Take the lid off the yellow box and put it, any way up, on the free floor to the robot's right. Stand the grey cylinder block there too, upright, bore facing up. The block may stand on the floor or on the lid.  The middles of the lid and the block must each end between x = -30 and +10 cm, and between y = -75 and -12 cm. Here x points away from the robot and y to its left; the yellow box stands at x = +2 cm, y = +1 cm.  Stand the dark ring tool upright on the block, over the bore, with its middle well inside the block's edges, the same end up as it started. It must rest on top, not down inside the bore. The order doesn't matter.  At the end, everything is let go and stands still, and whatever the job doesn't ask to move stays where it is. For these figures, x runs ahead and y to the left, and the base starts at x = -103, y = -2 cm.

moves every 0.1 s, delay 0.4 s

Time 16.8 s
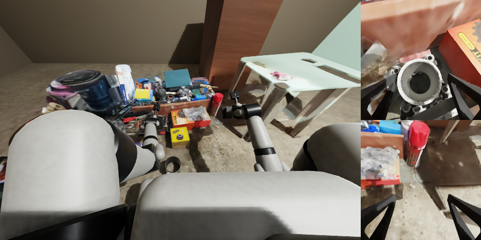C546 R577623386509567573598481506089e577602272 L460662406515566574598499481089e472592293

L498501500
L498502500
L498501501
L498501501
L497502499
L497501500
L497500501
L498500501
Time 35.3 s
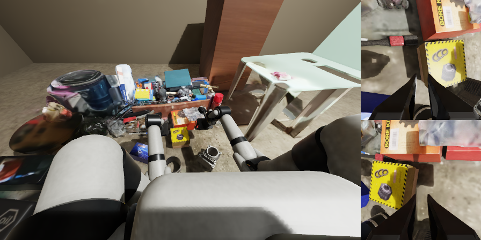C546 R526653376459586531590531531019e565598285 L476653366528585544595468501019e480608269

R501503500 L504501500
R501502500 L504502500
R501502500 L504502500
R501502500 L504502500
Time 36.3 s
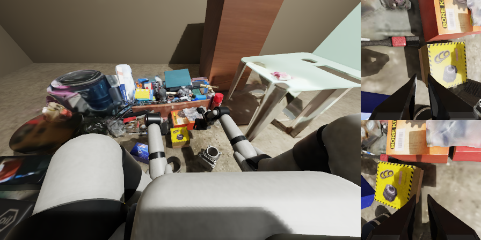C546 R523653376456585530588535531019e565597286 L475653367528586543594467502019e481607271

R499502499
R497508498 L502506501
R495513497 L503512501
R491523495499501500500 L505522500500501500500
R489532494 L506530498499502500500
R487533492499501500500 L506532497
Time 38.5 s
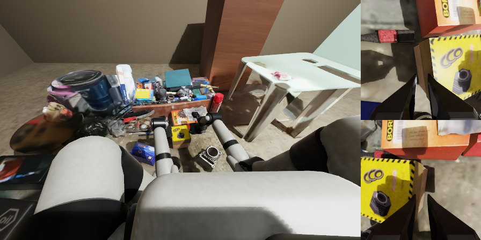C546 R517659374461586532591530529019e560599285 L481660367529586541594467502019e486606271

R491498496499499504500 L504496501
R492500497499499504500 L506497502
R492500497499499503500 L506498502
R492500497499499503500 L505498501
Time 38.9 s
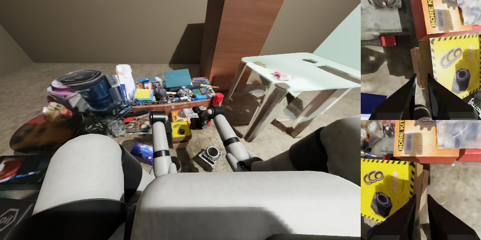C546 R517650374461586532591530529019e559599285 L482651367529586542594467502019e484606272

R492500497499499503500 L505499501
R492500497499499503500 L505499501
R492500497499499503500 L505498501
R492500497499499503500 L505498501
R493501497499499503500 L506498502
R494501497 L506498502
R495501497 L507498502
R495501497 L507498501
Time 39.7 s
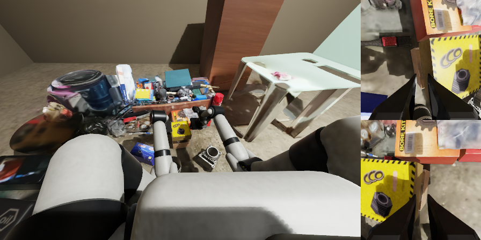C546 R517650374461586532591530529019e559599285 L481650368529586542594467501019e485606272

R495501498 L507498501
R495500498 L507498502
R495500498 L507498502
R495500498 L507498502
R495501498 L507498501
R495500498 L507498501
R496500498 L508498502
R496500498 L507498502
R496501498 L507498502
R496501499 L508498501
R496501499 L508498501
R496500499 L508498502
R496500499 L508497502
R496501499 L508498502
R504501499500501501500 L516498503501503498500
R511501498500502501500 L523498504501504498500
R525502498500504501500 L536499505501506498500
R532502498500505501500 L544499507501507498500
R528502497499504500500 L540498507501507498500
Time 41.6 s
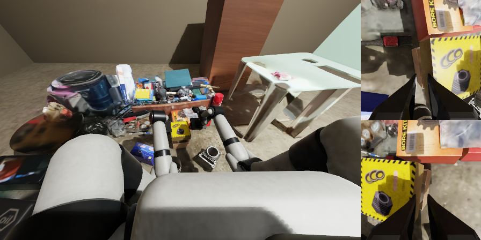C546 R516650374460586532590532529019e558599285 L481650367529586542595468502019e485606272

R526502497499504500500 L539497506501506498500
R528501498500504501500 L541498507501507498500
R528501499501504501500 L541497507501507497500
R528502498500504501500 L541498506500507497500
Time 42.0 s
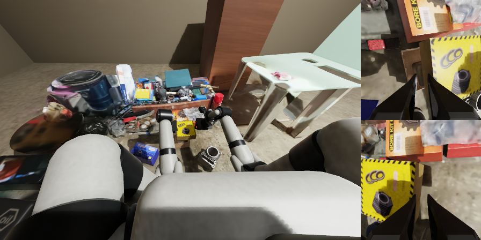C546 R527650374461586534592532522019e562601282 L491650369531586540595468496019e489605273

R530500498500505501500 L543497507501507498500
R528499499501505500500 L541495507501507498500
R526502499501504500500 L540498507501506498500
R528505499500504501500 L542502507501507498500
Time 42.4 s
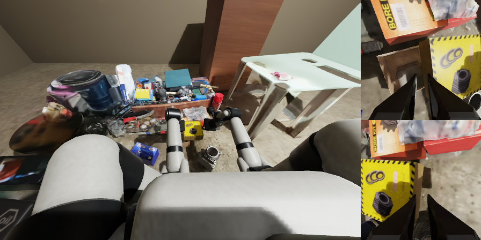C546 R538650373464586536593532517019e566601280 L502651371534586538594467490019e492603275

R526505500500504501500 L540500505501507497500
R521512501501503501500 L535506505501506498500
R520520501501503501500 L534515506501505498500
R518520499500503501500 L532515503500505497500
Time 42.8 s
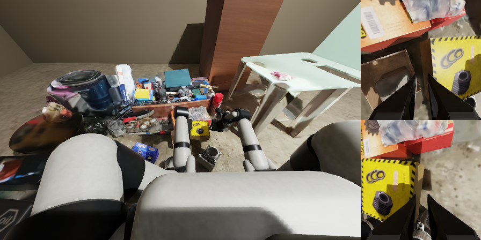C546 R552651372467586539594532509019e571602276 L516653373536586535593468483019e498600278

R516524499500503500500e512498497 L529518503500504497500
R515527501501502500500e512497499 L529522504501504497500
R512522500 L527517502500504497500e496492514
R506522502501500499500 L520516503500503497500e491493515
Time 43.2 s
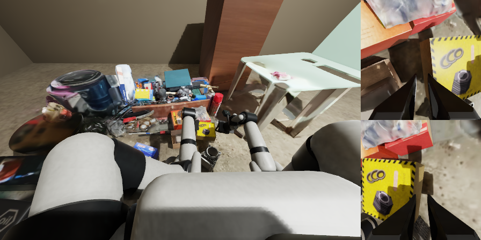C546 R562656372469586540594533504019e576602275 L526658375538586533592468477019e502596281

R499525505 L513521504501502498500
R496524503 L510520502
R497517502 L511514501
R499508503 L510504502501501497500
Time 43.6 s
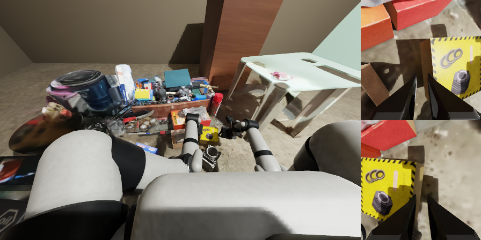C546 R569667370470586541595533499019e579601274 L534668375540586531591467473019e502593285

R500503504 L508497503501501497500e492498506
R506500502 L501495505501501497500e489503503
R512498500 L493498502
R519490499 L488489503
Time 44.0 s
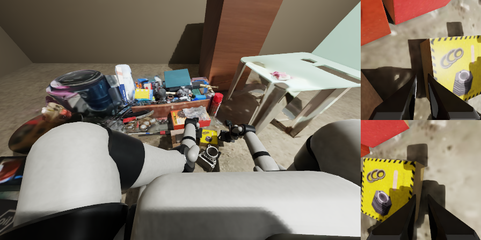C546 R569675370470586541594533499019e579600275 L534676375540587531591468473019e499590290

R525483499 L484482504
R525468501501501496500 L486472502
R524459500500502496500 L488465498
R519465501500502496500 L493470498
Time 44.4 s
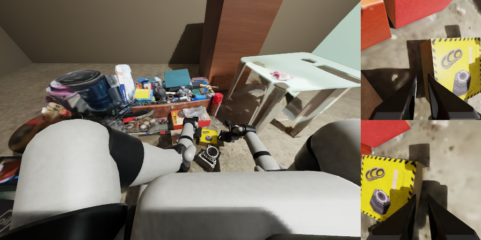C546 R569675370467585541593536501019e580600275 L533674377543585531589466471019e496590291

R518475501501502495500 L495478500e492505498
R517490499500502495500 L497492498e492504499
R516498500500501495500 L494500500
R515501500500502495500 L494503500
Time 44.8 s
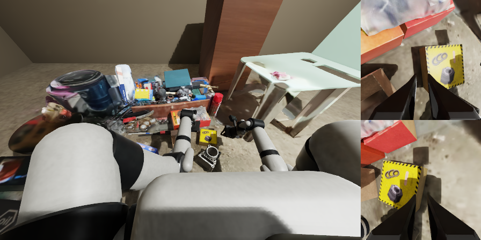C546 R572661370465584542593538502019e583600273 L529660379543585532589466471019e495594287

R514501501500502495500 L496502501
R513501501500502496500 L496502501
R514501501500501496500 L496501501
R514500501500501495500 L496501501
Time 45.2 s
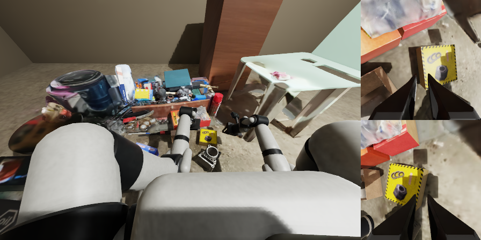C546 R573657370465584542593537502019e583600273 L529657378544584531589464471019e493595286

R513500501500502496500 L496502501
R513500502500502496500 L496502501
R513500502500501496500 L496502501
R513500501500501496500 L496501501
R513501501500502496500 L496501501
R513501501500502496500 L497501500
R512500502500501496500 L497501500
R513500502500501496500 L497501500
R513500501500502495500 L498502500
